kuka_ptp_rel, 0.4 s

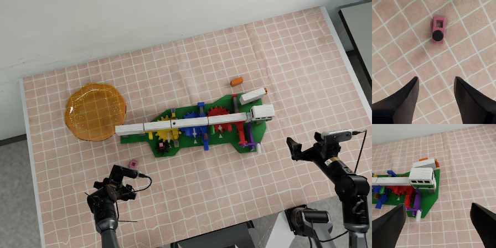R joints -17 49 -45 20 46 -17, 253 -316 258, 73 3 -68, -8 -99 -13, 89. L joints 9 86 -49 -11 46 47, 285 308 86, 17 -6 -98, -54 -84 -4, 49. Camera 167 97 1180, 25 -7 -97, -27 -96 0

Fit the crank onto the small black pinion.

R: GRIP(89.8)
L: PTP_REL {A1 -3.88, A2 8.56, A3 -4.28, A4 -5.24, A5 -6.06, A6 0.00}
L: GRIP(50.0)
